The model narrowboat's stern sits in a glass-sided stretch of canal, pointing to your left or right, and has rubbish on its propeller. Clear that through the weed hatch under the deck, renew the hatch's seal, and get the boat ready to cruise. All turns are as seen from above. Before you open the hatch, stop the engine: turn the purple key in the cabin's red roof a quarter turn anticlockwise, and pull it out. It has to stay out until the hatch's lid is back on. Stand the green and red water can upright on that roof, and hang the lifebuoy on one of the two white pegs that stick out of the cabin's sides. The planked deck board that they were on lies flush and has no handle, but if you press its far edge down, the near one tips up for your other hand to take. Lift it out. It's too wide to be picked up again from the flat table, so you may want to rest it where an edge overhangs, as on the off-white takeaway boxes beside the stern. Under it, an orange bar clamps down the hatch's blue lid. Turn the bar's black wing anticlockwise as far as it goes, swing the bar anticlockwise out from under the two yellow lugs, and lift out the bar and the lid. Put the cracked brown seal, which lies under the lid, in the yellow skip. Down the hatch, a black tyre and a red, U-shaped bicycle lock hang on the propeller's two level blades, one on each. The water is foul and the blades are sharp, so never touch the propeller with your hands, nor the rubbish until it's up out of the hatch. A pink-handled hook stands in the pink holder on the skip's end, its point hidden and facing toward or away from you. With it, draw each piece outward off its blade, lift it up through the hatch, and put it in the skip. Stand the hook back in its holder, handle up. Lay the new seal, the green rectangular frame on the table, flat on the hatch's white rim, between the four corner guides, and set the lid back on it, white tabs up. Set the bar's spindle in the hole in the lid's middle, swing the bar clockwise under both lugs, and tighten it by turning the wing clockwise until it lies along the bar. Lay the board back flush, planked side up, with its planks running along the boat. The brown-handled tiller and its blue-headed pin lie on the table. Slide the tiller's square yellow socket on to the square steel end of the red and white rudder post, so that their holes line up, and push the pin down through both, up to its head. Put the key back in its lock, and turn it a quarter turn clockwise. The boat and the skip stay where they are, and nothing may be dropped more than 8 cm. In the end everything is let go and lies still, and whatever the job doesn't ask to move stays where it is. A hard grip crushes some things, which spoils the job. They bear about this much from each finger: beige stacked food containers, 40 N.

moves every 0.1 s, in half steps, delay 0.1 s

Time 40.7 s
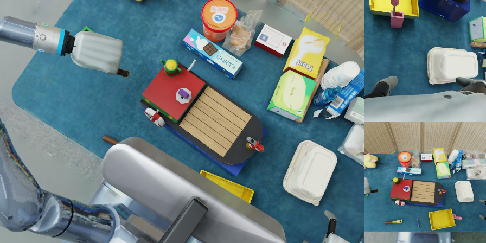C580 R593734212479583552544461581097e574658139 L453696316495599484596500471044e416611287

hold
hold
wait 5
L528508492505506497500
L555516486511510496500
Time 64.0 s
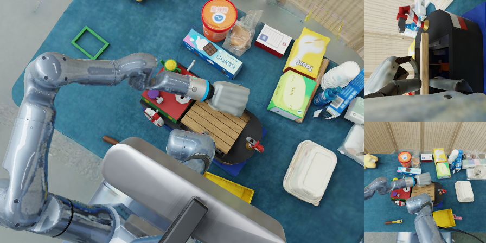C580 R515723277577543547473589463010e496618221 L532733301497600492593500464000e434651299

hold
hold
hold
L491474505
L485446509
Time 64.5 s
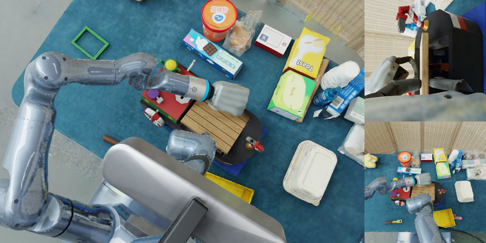C580 R515723277577543547473589463010e496618221 L531733300496599491593501464000e433648299

L475430520503500498514
L465430523502498496506
L461440524
L450458521499496498505
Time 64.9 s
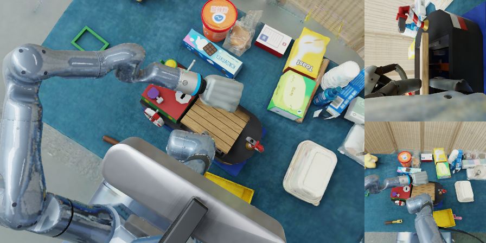C580 R515723277577543547473589463010e496618221 L524721303496600491593501464004e426639299

L438474517499496498507
L431484518
L463484515
R500490500 L462484511499498498508
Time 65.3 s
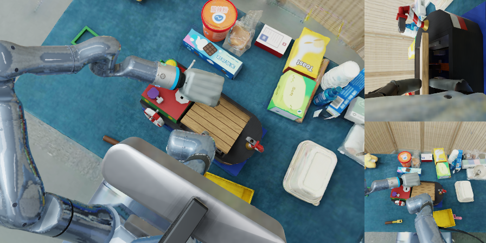C580 R515723278577543547473589464010e496617220 L511718305496599490594500465005e415633297

R500480500 L445484510499498498508
R499474498 L430486516500496500505
R499484498 L459488513
R501486497 L461488512502498499509
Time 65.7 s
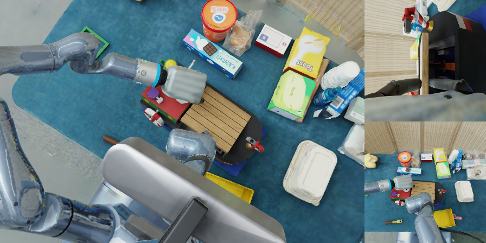C580 R515719278577543547473589464010e496616219 L500717306495599488594501467008e409630295

R501480497 L445486510499498498509
R499474498 L430486516500496500506
R499484498 L459488513
R503478498 L461488512502498499509
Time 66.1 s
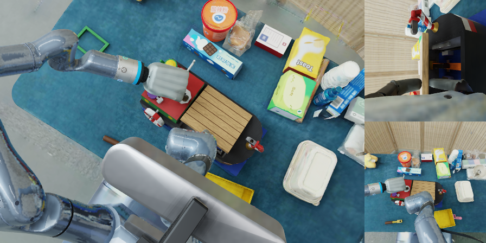C580 R515716278577543547473589464010e496613218 L489716307495599487595501468014e402627292

R508464498 L443486511501498497509
R511456498 L429488515500496500506
R506474499 L460490510e489482486
R526476489498500501495 L461488512502498499510
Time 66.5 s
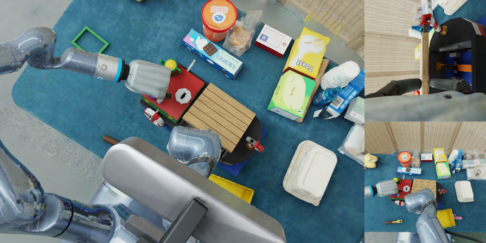C580 R517709277577543547473589464010e498610216 L478715308494599486595501469019e397624289

R546470479498498504495 L444484512501498497510
R562464475 L429486517500496500506
R536480483 L458490511
R538484482498500504495 L460488510502498499509
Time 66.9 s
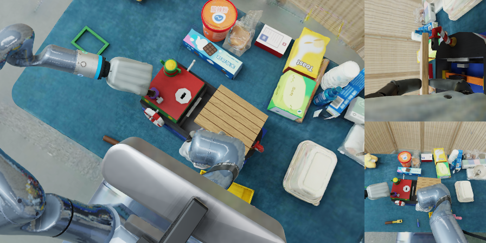C580 R526704274576544548472589463010e504604213 L467714309495599485596501471025e394622286

R553482475497496507495 L443486511502498499509
R569478468 L428488516500498500506
R539488479 L460490510
R539492479498500504495 L464490510502498499508
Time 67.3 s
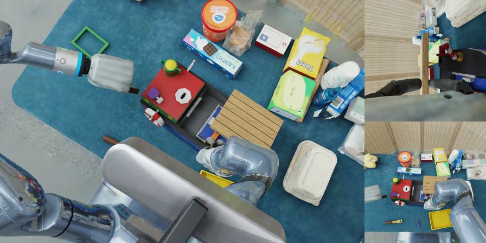C580 R536700269574547549470587461010e513600211 L455712310495598483596500471031e391621283

R551488472498496508495 L452488510502498499508
R569486463496496509495 L437490515501498502506
R566488463496496509495 L464490510
R565492461496496509495 L491492505
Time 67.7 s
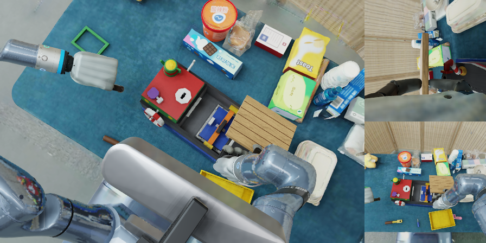C580 R547698264569551551468585459010e521598209 L446712311494598482596501472035e389621282

R562492460495496510495 L503492505
R564496459495496510495 L502494508
R565500461497496511495 L502494508
R564502459497496511495e544512499 L502494508
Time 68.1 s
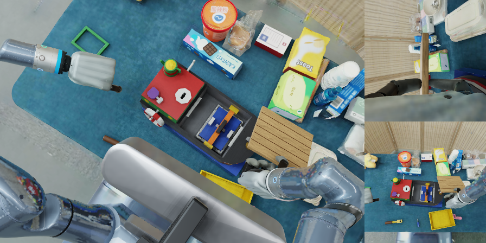C580 R560697256563557553464582455010e532598207 L446711311494598482596501472035e389621282

R561510458500496507495e535512500 L503494505
R559522458500498504495 L502496503
R557524459502498503495
R553534461506498499495
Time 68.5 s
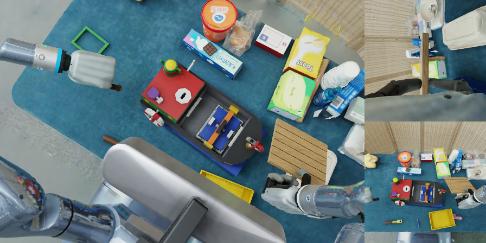C580 R572700249558559557463581454010e540600205 L446711312494598483596501472035e389621282

R546546463510500494495
R542550465512500493495
R535554472514502489495
R529560475515504486495e524510493
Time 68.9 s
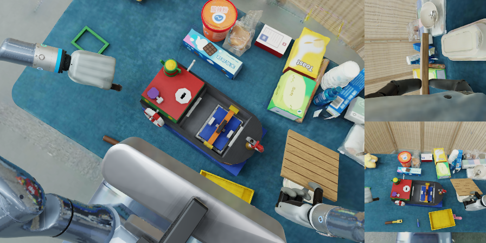C580 R581710242561550562469587461010e547601202 L446711312495598483596501472035e389621282

R524562478518504487495e533514492
R525566476517506485495
R522568475517508485495
R520566479518506484495
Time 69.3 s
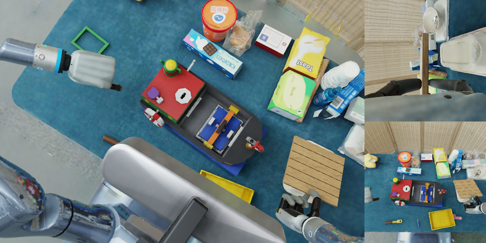C580 R586723238565534568479594473010e557607197 L446711312495598483596501472035e389621282

R523566477518508484495
R524566474518510484495
R524564474517510485495
R516540484511506491495
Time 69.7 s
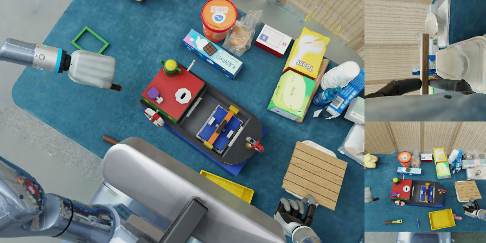C580 R590737234570517569491598485010e574620182 L446711312495598483596501472035e389621282

R508534490509504495495
R502538499507500496495
R503542493505502497495
R502534496505502497495
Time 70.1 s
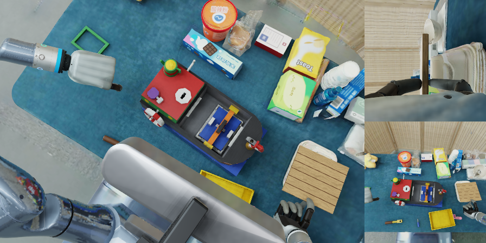C580 R592744232572511568494599490010e581635170 L446711312495598483596501472035e389621282

R501526497505500497495
R497520499
R498518501
R498514504
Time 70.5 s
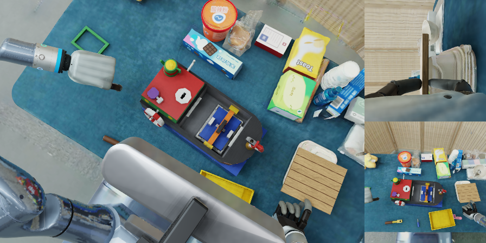C580 R592749231572509568496600492010e583642167 L446711312495598483596501472035e389621282

R498514504
R497510502
R498504501e500510488
Re500506488
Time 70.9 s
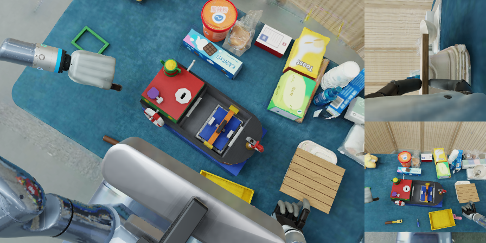C580 R592751232572508569497600491010e583645166 L446711312495598483596501472035e389621282

R497500499501502502515
R495502499501502502515
R493504497501500502529
R493502497500500500522
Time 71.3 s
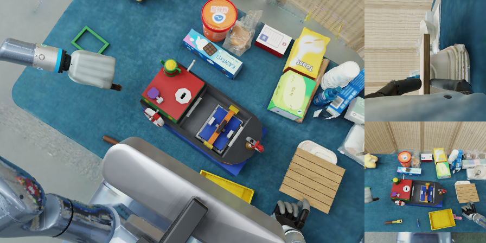C580 R592751231573509568496600492024e583646165 L446711312495598483596501472035e389621282

R495500499500500500511
R496500500501500502505e498506489
hold
hold
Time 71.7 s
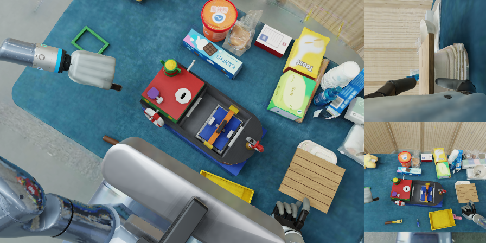C580 R591751231572509568496600492032e583646164 L446711312495598483596501472035e389621282

hold
hold
hold
hold
hold
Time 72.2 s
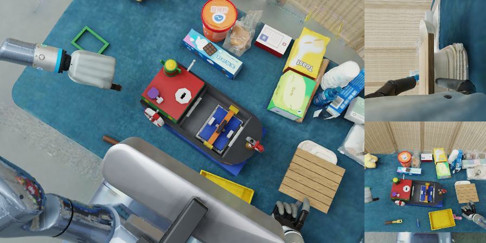C580 R591751231572509568495600492032e583647163 L446711312495598483596501472035e389621282

hold
R489500478 L528500492502502499500
R478498460 L558500484503506501500
R485500463 L553496487503506501500
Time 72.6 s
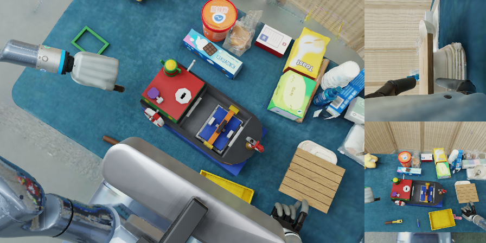C580 R588751227572509569495600492032e582646161 L452711310494599484595501470035e390620282

R495490480500508507500 L550498491504504500500
R497482488499514514500 L560500487505506501500
R495478491500516516500e497464499 L571498483503508501500
R499484494499510510500e497478495 L548498490
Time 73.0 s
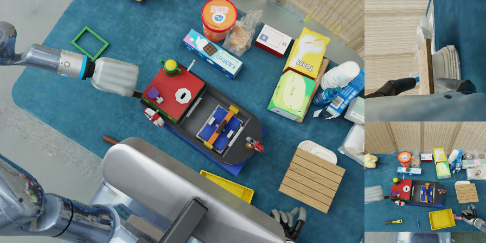C580 R587748223577516562485599493032e582642158 L465711307493599487594502466035e394619284

R502484499500512512500 L548500487503506501500
R502482499500516516500 L560502483504506502500
R499480503501516518500 L573500477503508501500
R503486501502510511500 L548502487
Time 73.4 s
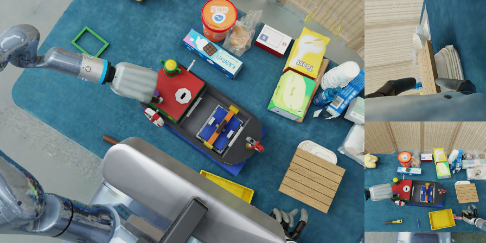C580 R586745223580524555474596495032e581637160 L475711304492599489593504463035e398619286

R504486500501510509500 L547504486502506503496
R503484498499514514500 L559510481503508505500
R502480503499516517500e489446548 L571510474502510503500
R504484502500510512500 L546508484501506502500
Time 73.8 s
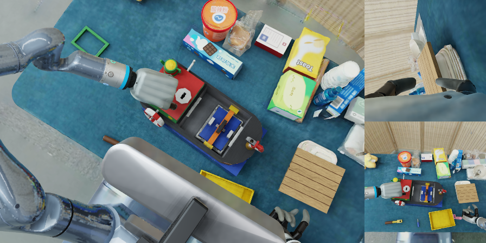C580 R586743223582533547464593498033e580629165 L486712300489599491591507459035e404620289

R502484503502510511500 L546510484502506503500
R503484498499516514500 L557516482502508508500
R502480503500514516500 L569516475502510508500
R503484505501508509500 L544512483503506505500
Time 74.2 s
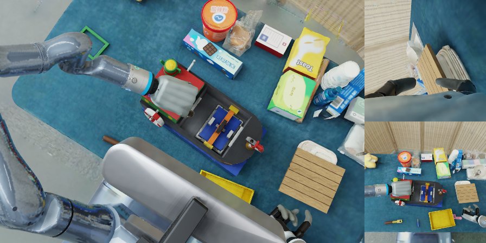C580 R586740223582542539454589502033e577622173 L498715297485599492589510455035e413622293

R502484503501508509500 L543516481501508506500
R503484501499514514500 L554524481501508509500
R502480503500514516500 L565526472502510508500
R502486503502508511500 L541518482501508506500
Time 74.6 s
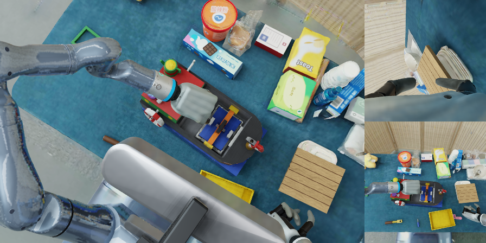C580 R586737224581550530446584507033e574617179 L508718293480598494586515451035e424624295

R502486503502508511500 L541518482501508506500
R501484502499514514500 L553524480501508509500
R500480504502512515500 L563528469502510511500
R502486503501506509500 L540520478502508508500
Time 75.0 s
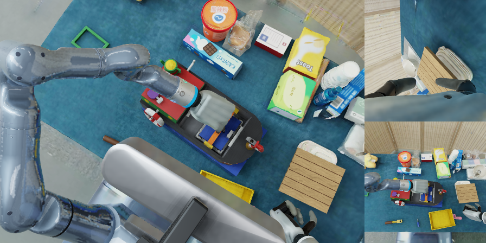C580 R586734224578558524438577513033e572615182 L519722290474596495583520448035e438626294

R503484501500512512500 L540520478500508507500
R499478503501518521500 L551526481501508509500
R500480504502514515500 L544520476501510506500
R500480504501514518500 L517510482500506504500
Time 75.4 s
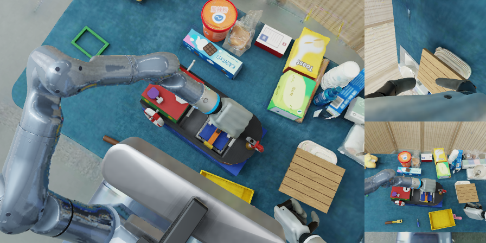C580 R585731225573566516432570520033e571613183 L528726285469595497579524444035e449629291

R499476503501522525500 L501504497
R499472505502522527505
R498472504502524527505
R498472504501524525500
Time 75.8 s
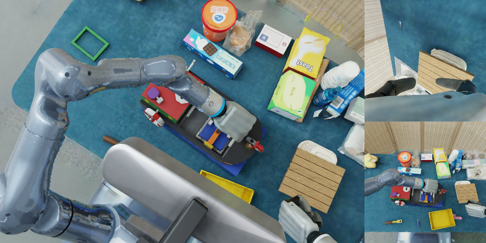C580 R584725225558581503423553535034e571613183 L528726285469595497579524444035e452629290

R499472503500524528500
R499474505500524528500
R497476507502526527500
R494476506502526527500
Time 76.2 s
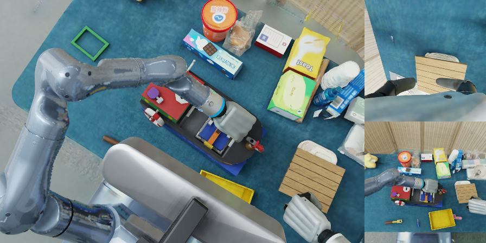C580 R584721226542591495422539548034e571613182 L528727285468595497579525443035e452629290

R496476505500524528500
R494476506500524528500
R492478507502526527500
R492480510502526527500
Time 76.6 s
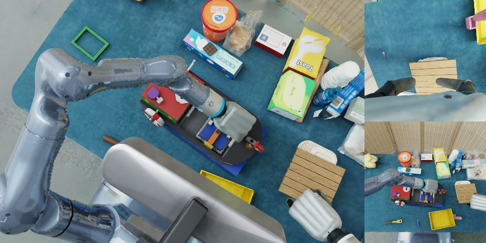C580 R582716228521597490426522563034e572614181 L528727285468595497579525443035e452629290

R491480512500526528500
R488484514501522525500
R488488512502518520500
R489490509501516518500
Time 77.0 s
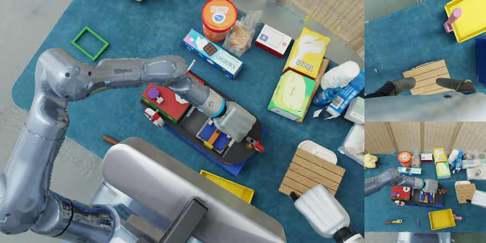C580 R580712230501599489434509575034e573615180 L528727285468595497579525443035e452629290

R493496504499508510500
R494496506500508507500
R492496507500510512500
R493494509501512513500
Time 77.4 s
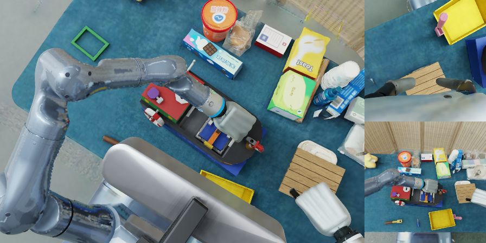C580 R578711231492599489439504580034e573616179 L528727285468595497579525443035e452629290

R492494507501512513500
R494496506501508509500
R497498502
hold
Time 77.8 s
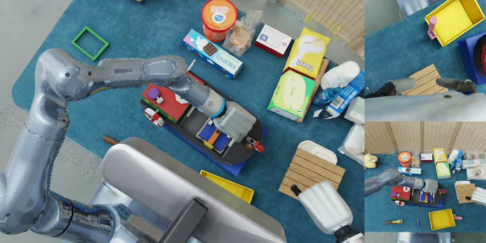C580 R577711233485598490444500583034e574616179 L528727285468595497579525443035e452630290

hold
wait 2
L500514500500500500495
L500526500500500500495
L500524500
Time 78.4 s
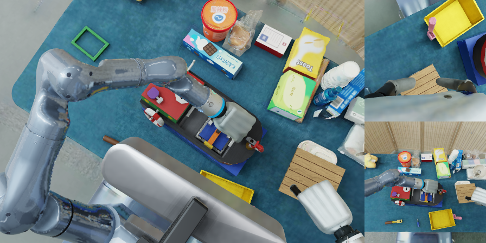C580 R577711232485598490444500583034e574616179 L528729285468595497578525443033e452631290

L502518499
L503516501
L501514502
L501512502
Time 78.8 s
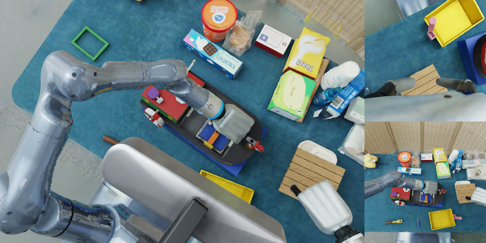C580 R577711232485598490444500583034e574616179 L528733285468595497578525443033e453634291

L500512500
L500512500
L498512501502500499483
L498516501500500500483
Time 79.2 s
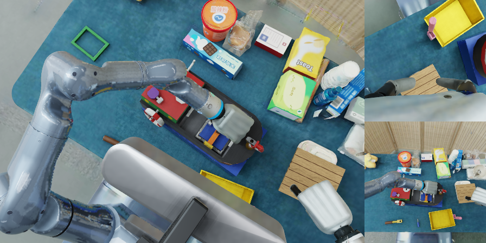C580 R577711232485598490444500583034e574616179 L529733285469595497578523443017e452635291

L495514503501498502483
L493510504501498502488
L496506500501500502494
L496508500501500502494
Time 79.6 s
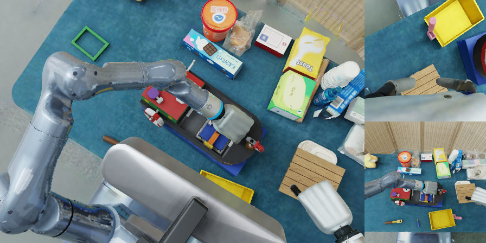C580 R577711232485598490444500583034e574616179 L528734285469595497579524443010e452635292

L496508500501500502494
L496508500
L496508500
L496508500
L496508500
L496508500
L496508500
L496508500
L496508500
L496508500
L496508500
L496508500
L496508500
L496508500
L491508501501484502494
L488508500501468502494
L490506503501462502494
L492506502499462503494
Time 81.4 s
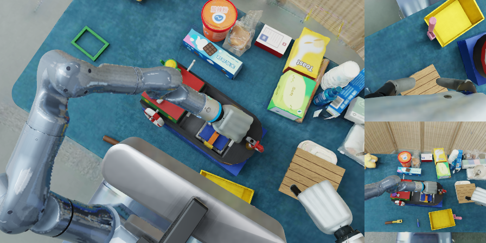C580 R577711232485598490444500583034e574616179 L528734285470595492587524457010e449635293

L495506503499460503494
L496504505498460501494
L498506504500460500494
L497506502501460502494
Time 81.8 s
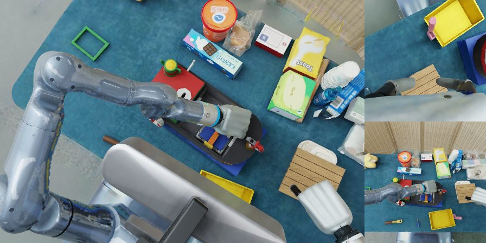C580 R577711232485598490444500583034e574616179 L528734285474595484596524483010e445640296

L496508500501460502494
L495510499500462500494
L493512500498462501494
L492512498499462503494
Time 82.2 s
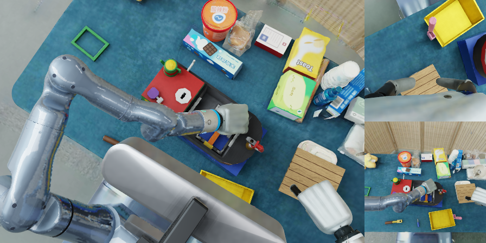C580 R577711232485598490444500583034e574616179 L528734285480595477597523510010e446648296

L491514496500462504494
L490516495500464504494
L488516496499464503494
L488516496499462503494
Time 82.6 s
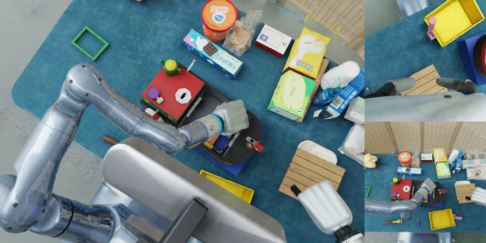C580 R577711232485598490444500583034e574616179 L529735285488595473591522536010e454652292

L488516496499462505494
L487516494497462507494
L486516492496462505494
L484516493498462504494
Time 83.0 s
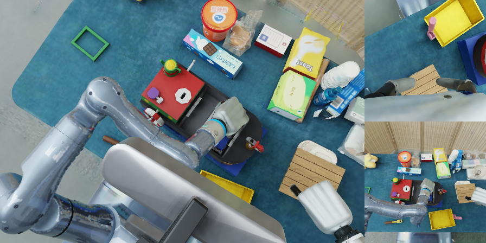C580 R577711232485598490444500583034e574616179 L529735285498595470575521562010e463656286

L484516493497462507494
L484516493497462507494
L484516493496460505494
L484516493497462507494
